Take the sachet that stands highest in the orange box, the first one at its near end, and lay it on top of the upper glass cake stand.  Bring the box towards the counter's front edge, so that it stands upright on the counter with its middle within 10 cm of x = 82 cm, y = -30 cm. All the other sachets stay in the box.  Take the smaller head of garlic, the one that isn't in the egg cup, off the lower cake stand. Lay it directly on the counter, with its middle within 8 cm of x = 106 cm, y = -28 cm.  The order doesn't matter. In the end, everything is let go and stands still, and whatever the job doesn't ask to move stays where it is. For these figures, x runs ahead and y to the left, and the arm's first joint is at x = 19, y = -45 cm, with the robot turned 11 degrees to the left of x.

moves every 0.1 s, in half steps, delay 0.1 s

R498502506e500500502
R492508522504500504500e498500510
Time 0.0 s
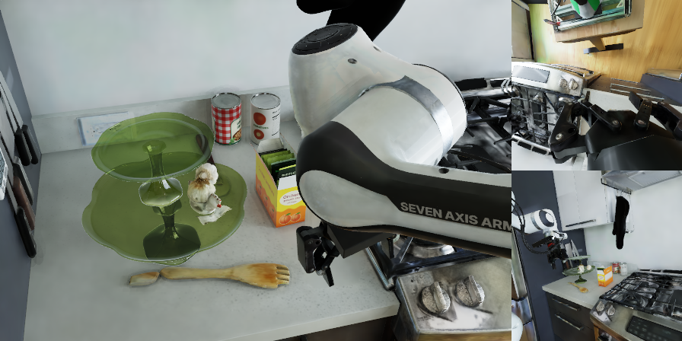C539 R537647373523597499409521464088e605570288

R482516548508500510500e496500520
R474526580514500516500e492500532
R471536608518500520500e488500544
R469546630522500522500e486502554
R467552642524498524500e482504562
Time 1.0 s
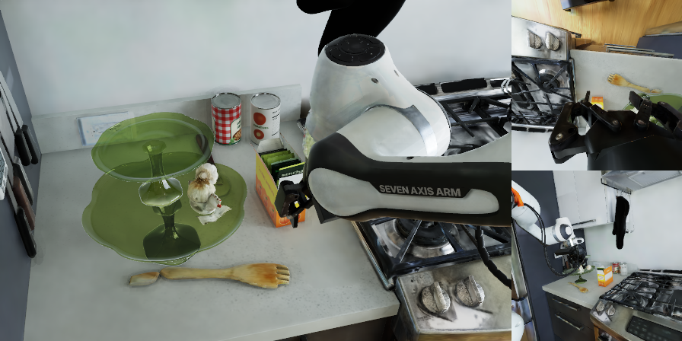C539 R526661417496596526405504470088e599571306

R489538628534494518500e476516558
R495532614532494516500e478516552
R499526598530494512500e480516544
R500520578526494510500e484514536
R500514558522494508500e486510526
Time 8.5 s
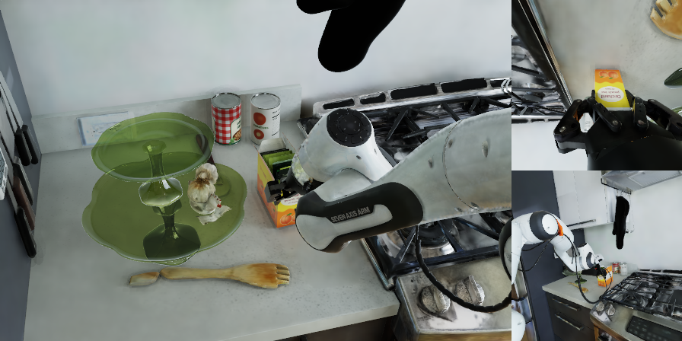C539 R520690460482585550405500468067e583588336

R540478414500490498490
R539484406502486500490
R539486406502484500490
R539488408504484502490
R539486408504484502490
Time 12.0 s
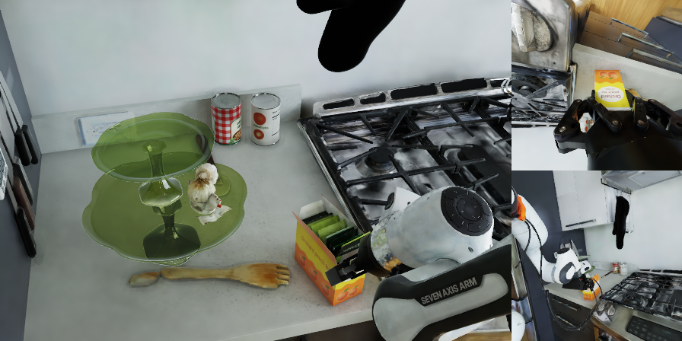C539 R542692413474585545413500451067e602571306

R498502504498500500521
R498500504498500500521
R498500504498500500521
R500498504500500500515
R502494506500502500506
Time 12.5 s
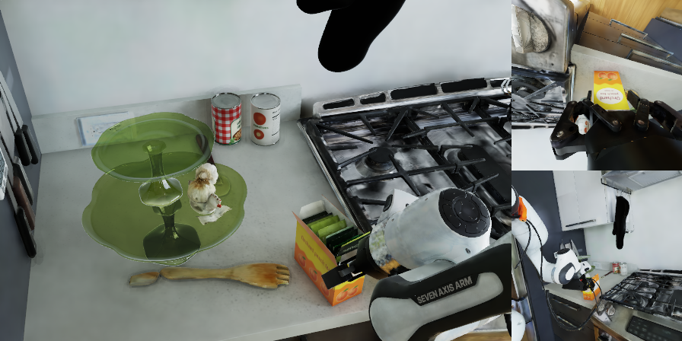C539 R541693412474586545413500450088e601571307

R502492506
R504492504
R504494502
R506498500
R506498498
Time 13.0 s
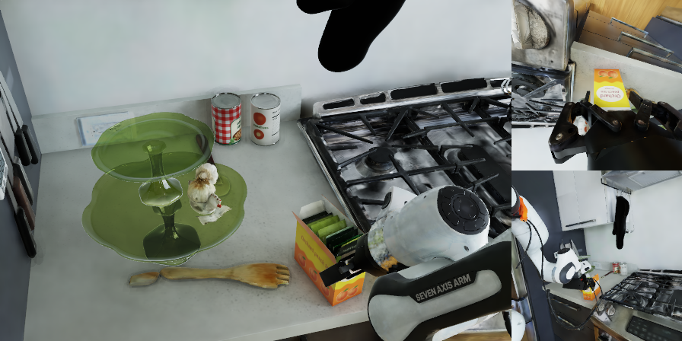C539 R541692413474585545413500451088e601571307

R504498498
R500498496
R508462480500498498500
R516426464
R522394456498484490500
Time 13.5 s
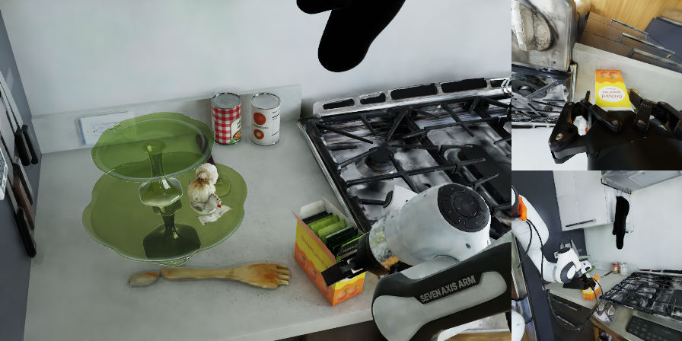C539 R542690413475586544413500451088e604571303

R526376450496472482500
R524376452496462476500
R520382462496456474500
R510418474496452474500
R500452484494450476500
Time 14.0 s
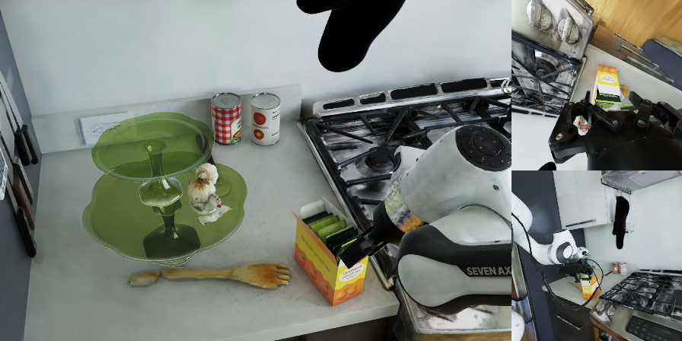C539 R547668406481591537425510435088e613570288

R492482494494448478500
R486496504492446478500
R482502510492446478500
R478506516492446478500
R474508518492446480500
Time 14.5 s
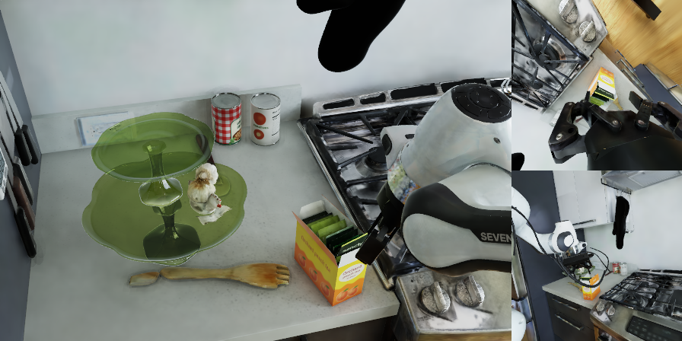C539 R548665405485595528449517416088e616570288

R474508520492444480500
R474508520490444482500
R476508518490444482500
R476506518490444482500
R474508518490444484500
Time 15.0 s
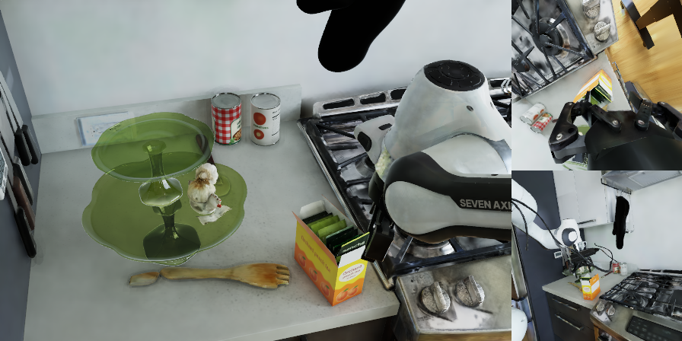C539 R548665406491598518479516403088e612570294

R472506520488444486500
R472508520488442488500
R472510520486442488500
R470514518486444490500
R468520514484444492500
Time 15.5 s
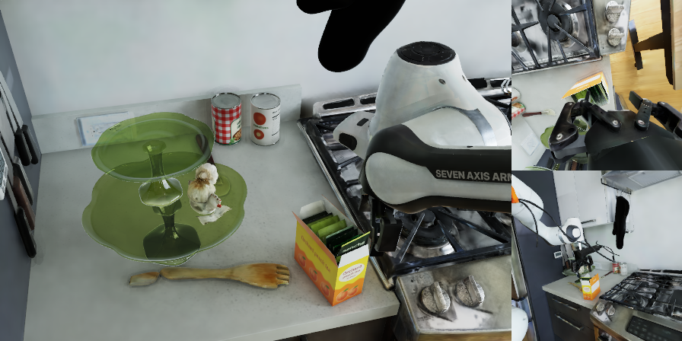C539 R548665408497600509513510401088e608570301

R468524512486444494500
R468522510488458498500
R468524506490464502500
R468524504490468504500
R470526502492468504500
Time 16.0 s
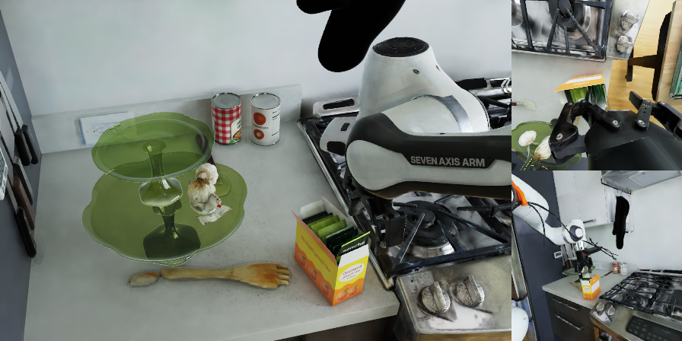C539 R547668410502600504536503407088e604571306

R470526500492468504500
R470522500492476504500
R470516500494482506500
R470510500494488506500
R470508500496492508500
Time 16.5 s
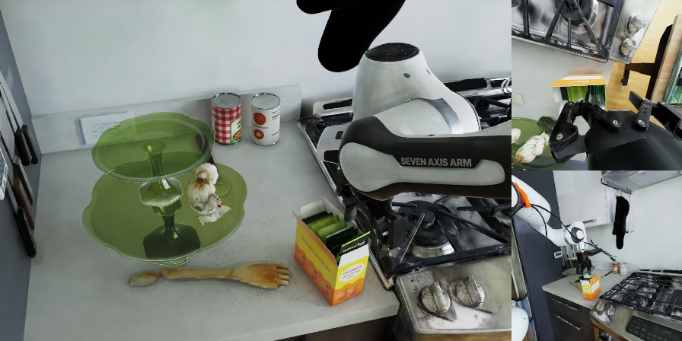C539 R547670410504600502546500411088e602571308

R470506500496492508500
R472508498496492508500
R476508500498494506500
R484506502
R492504504
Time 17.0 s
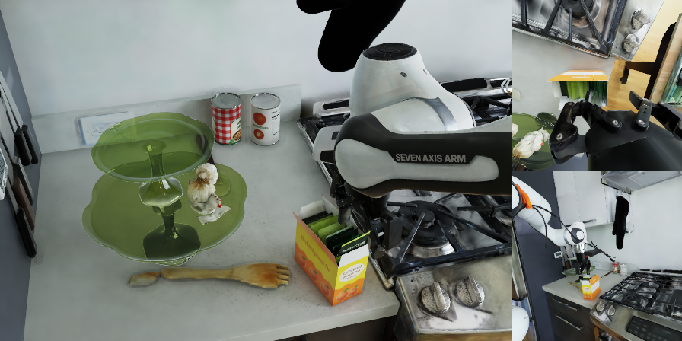C539 R544671409501600500549499413088e601572309

R496502504
R498500504
hold
hold
hold
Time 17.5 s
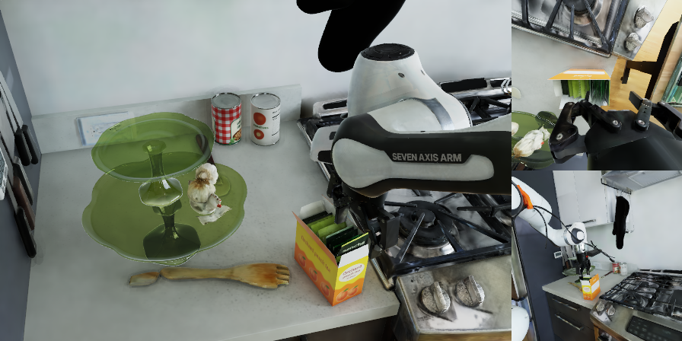C539 R543671410500600500549500413088e601572310

hold
hold
hold
R502500498500500500460
R502500498500500500460
R502500498500500500460
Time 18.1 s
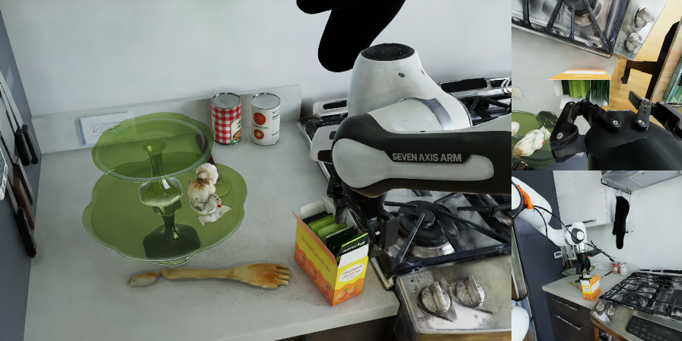C539 R543671410500600500549500413077e601572310

R502500498500500500460
R502500498500500500460
R502500498500500500460
R502500498500500500460
R502500498500500500460
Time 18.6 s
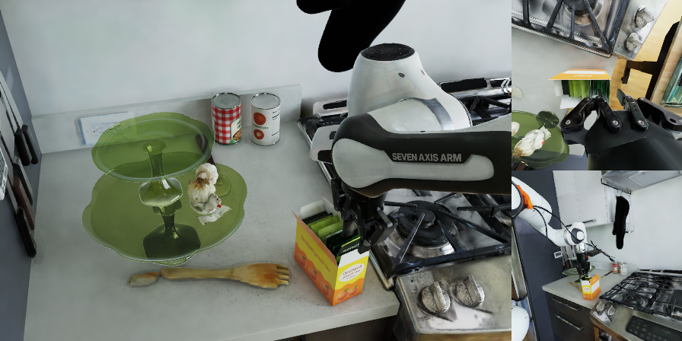C539 R543671410500600500549500413030e601572310

R502500498500500500470
R502500498500500500479
R502500498500500500488
hold
hold
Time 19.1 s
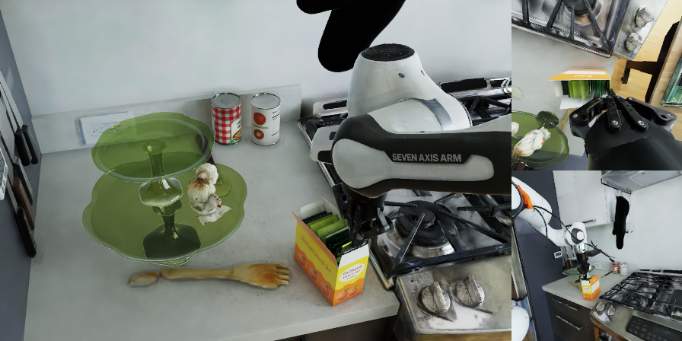C539 R543671410500600500549500413003e601572309

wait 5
R500462500
R500424500
R498388500
R496366502
R472362514508498504497
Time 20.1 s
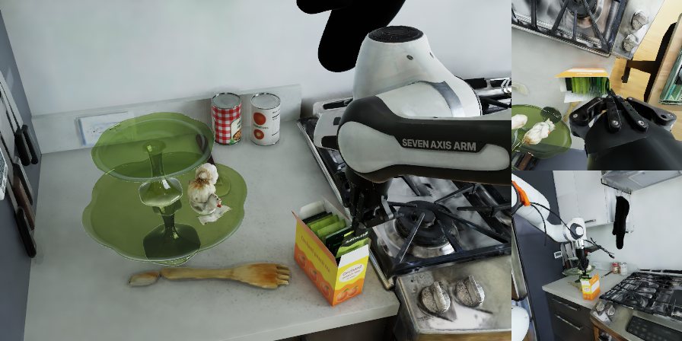C539 R543659410498600501549502413003e603571307

R448366524516494510497
R420378532524492516497
R402388537528490520497
R398412541528490520497
R400434541526490520497
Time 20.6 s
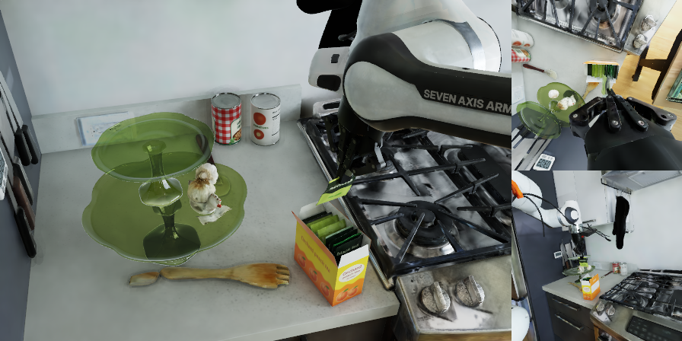C539 R531636415486598517552522417003e605570303

R404450541524492518497
R428470532516494512497
R424480534514494512497
R414488540516494512497
R400490547520492514497
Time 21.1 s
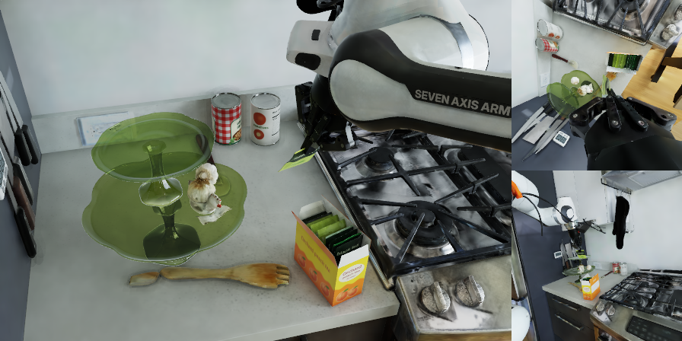C539 R519628421475592530552539424003e604570303

R416496538514494510497
R414502538514492512497
R408504543516492514497
R398506547520492516497
R416508536516494510497
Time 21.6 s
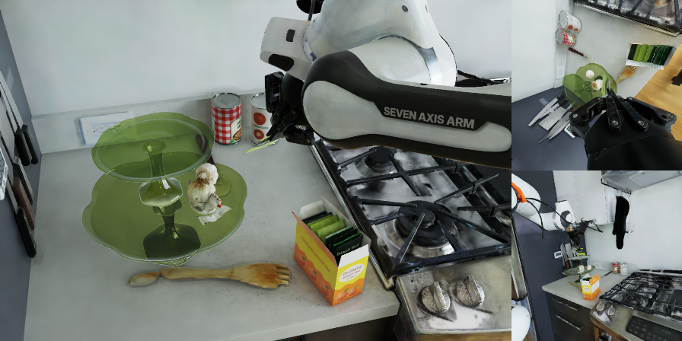C539 R504627427465585540550553432003e600571306

R412512537516492510497
R408510541518492512497
R398510547520490516497
R414512538514492512497
R410514539514492512497
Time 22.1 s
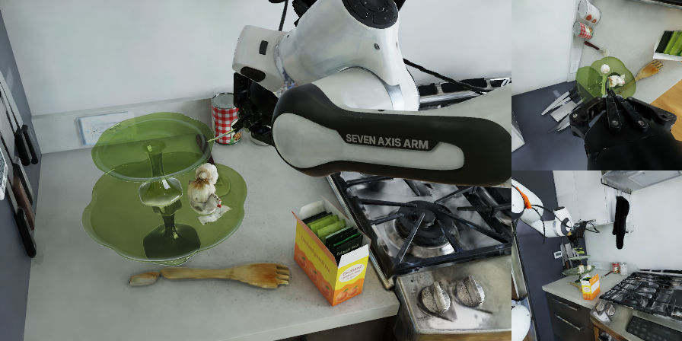C539 R491628433456576549548565441003e594573311

R404512543518492512497
R392510547520490514497
R410512539516492510497
R410526539514492510497
R408538541514494510497
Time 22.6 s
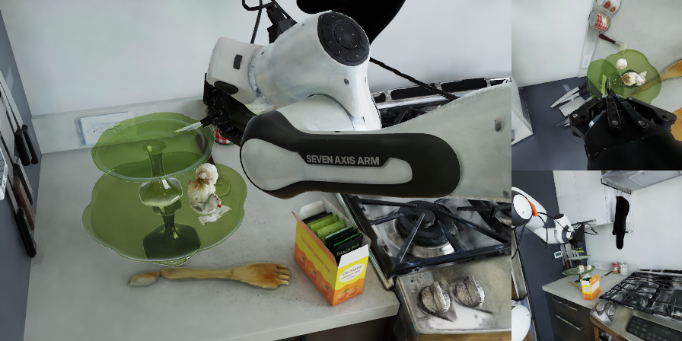C539 R478629438449566555544575451003e587577316

R404544541514492512497
R418542534512494508497
R432548530506496504497
R448548526
R454546522
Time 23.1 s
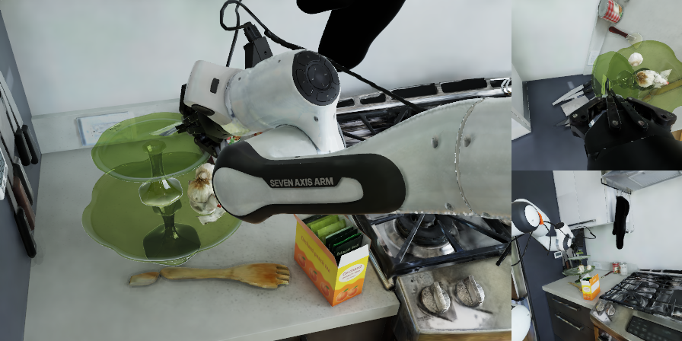C539 R468636443444559558541581457003e579582322

R458542518
R460540514
R462534512
R464532510
R466530510
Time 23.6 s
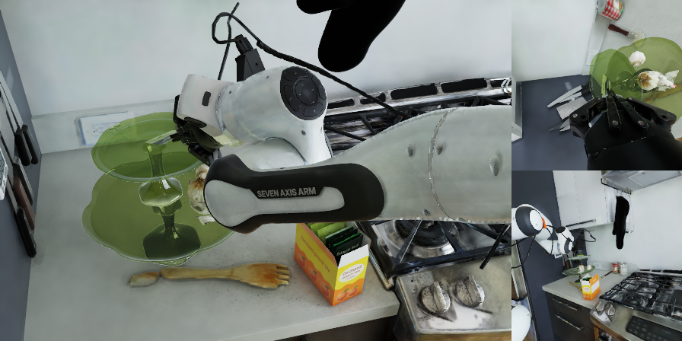C539 R466641444444559558541581458003e576584325

R468530510
R468530508
R470526508
R472520506
R474516506
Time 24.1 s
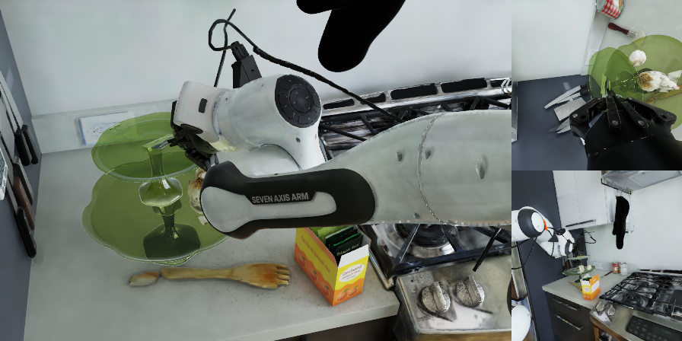C539 R464644445444559558542581458003e575586326

R474514506
R476514504
R476514504
R480514504
R486510504
